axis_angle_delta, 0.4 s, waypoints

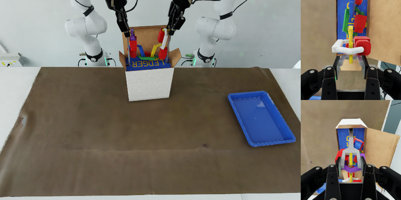R 368 -120 429, -2 22 -98, -100 -9 0, 41. L 348 66 425, 4 -24 -97, -99 -13 -1, 41. Camera 1041 -46 876, -58 3 -82, 2 100 2

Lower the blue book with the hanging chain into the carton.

right position: -0.3 0.3 -13.0; rotation: 0.24 -0.18 0.95 1.0; gripper: 0.1
left position: -0.1 -0.5 -13.0; rotation: -0.67 0.16 -0.73 1.5; gripper: 0.1
